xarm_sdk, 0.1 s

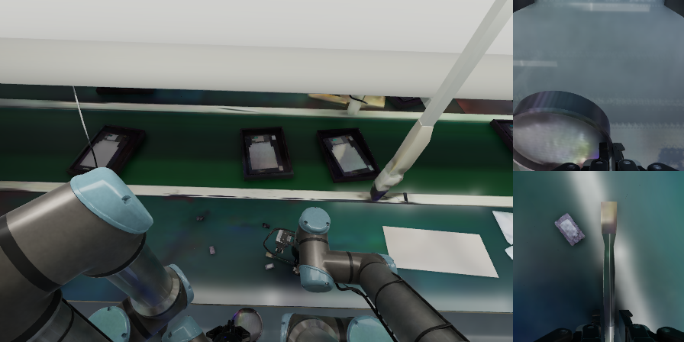R 249 -184 16, -1 -1 -100, 94 -33 0, 21. L 67 34 -35, 56 -2 -83, -1 100 -3, 7. Camera -84 -26 935, 62 0 -78, 2 -100 2
right.set_servo_cartesian([248.7, -183.7, 16.1, -179.9, 0.5, 70.6])
right.set_gripper_position(200)
left.set_servo_cartesian([67.5, 34.5, -35.0, -177.7, 34.2, -178.3])
left.set_gripper_position(64)

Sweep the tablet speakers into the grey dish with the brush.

right.set_servo_cartesian([248.2, -183.2, 15.1, -179.9, 0.6, 70.6])
right.set_gripper_position(1)
left.set_servo_cartesian([92.5, 35.9, -38.2, -177.7, 34.3, -178.2])
left.set_gripper_position(0)
